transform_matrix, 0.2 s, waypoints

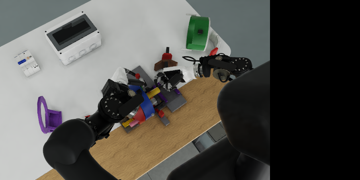R 417 -92 98, -4 94 35, 95 15 -28, 3, tips -108 121 149, -121 154 165, -106 114 121, -122 112 104, -143 110 95. L 445 -28 204, 3 -90 -44, 92 20 -33, 15, tips 48 119 186, 51 170 197, 52 125 145, 71 130 131, 93 133 126. Camera 27 244 1173, 36 -22 -91, -52 -85 0
right matrix: 0.310 0.950 -0.043 0.417 -0.317 0.146 0.937 -0.092 0.896 -0.277 0.346 0.098; gripper: 0.003; thumb: -0.108 0.121 0.149; index: -0.121 0.154 0.165; middle: -0.106 0.114 0.121; ring: -0.122 0.112 0.104; little: -0.143 0.110 0.095
left matrix: -0.385 0.923 0.032 0.445 0.396 0.196 -0.897 -0.028 -0.834 -0.332 -0.441 0.204; gripper: 0.015; thumb: 0.048 0.119 0.186; index: 0.051 0.170 0.197; middle: 0.052 0.125 0.145; ring: 0.071 0.130 0.131; little: 0.093 0.133 0.126

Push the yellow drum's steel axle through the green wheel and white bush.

right matrix: 0.313 0.948 -0.049 0.417 -0.317 0.154 0.936 -0.087 0.895 -0.278 0.349 0.099; gripper: 0.002
left matrix: -0.385 0.923 0.031 0.445 0.396 0.195 -0.897 -0.028 -0.834 -0.333 -0.441 0.204; gripper: 0.000; thumb: 0.048 0.118 0.186; index: 0.051 0.169 0.197
